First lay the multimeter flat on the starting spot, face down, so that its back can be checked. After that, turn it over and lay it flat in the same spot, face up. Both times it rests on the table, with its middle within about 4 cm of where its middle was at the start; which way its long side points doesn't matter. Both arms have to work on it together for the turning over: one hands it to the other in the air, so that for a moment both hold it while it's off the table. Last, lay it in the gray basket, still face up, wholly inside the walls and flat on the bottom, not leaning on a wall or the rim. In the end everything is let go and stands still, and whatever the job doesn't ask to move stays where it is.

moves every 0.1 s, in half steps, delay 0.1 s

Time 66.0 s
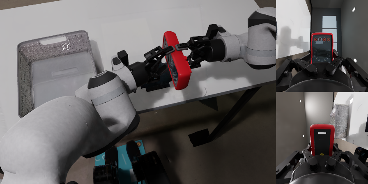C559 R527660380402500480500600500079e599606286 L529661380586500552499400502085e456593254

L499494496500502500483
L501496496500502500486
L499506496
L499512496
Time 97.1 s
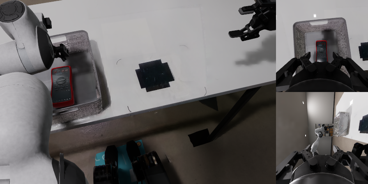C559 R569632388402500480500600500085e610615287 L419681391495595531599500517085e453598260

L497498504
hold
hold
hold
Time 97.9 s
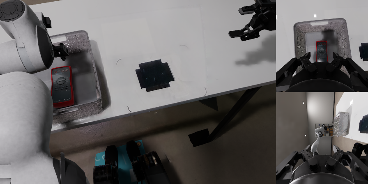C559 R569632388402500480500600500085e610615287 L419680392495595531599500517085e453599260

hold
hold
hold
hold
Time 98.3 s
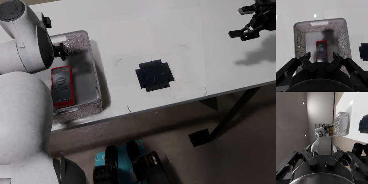C559 R569632388402500480500600500085e610615287 L419680392495595531599500517085e453599260

hold
hold
hold
hold
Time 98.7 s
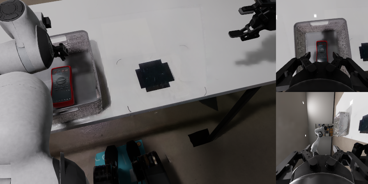C559 R569632388402500480500600500085e610615287 L419680392495595531599500517085e453599260

done
